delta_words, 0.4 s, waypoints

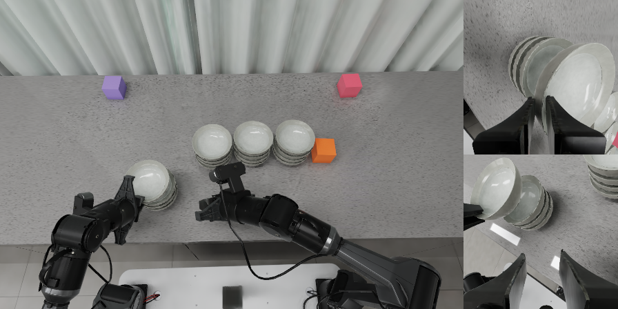R -52 672 204, -62 70 35, 77 47 44, 31. L -229 692 209, 14 84 53, 19 -54 82, 10. Camera 850, 0 90 44, 100 0 0

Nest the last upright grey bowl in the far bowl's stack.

R right 0 tipaway 0 open 1 L down 7 away 11 tipnear 1 tipleft 1 close 10
